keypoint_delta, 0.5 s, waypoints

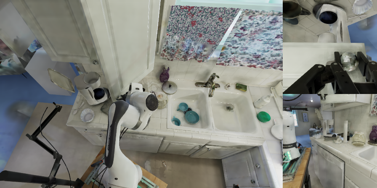R -128 809 464, -51 72 47, -67 1 -74, 32. Camera 1517, 0 85 52, 100 0 0

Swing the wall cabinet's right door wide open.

R594502468443497442496496484
